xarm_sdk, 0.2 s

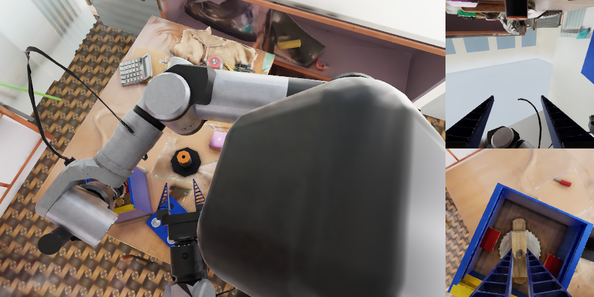R 471 -1 164, 36 -23 -91, -54 -84 0, 20. L 281 -74 185, 42 -91 0, 91 42 0, 75. Camera 131 17 889, 9 -31 -95, -96 -29 0
right.set_servo_cartesian([471.3, -1.4, 164.3, 180.0, -25.1, -33.0])
right.set_gripper_position(163)
left.set_servo_cartesian([281.3, -73.9, 185.1, 84.9, 89.9, 19.5])
left.set_gripper_position(613)

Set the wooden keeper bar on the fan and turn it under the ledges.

right.set_servo_cartesian([469.9, -1.7, 164.2, 180.0, -25.1, -24.0])
right.set_gripper_position(0)
left.set_servo_cartesian([281.4, -73.9, 185.2, 73.6, 89.9, 8.3])
left.set_gripper_position(614)
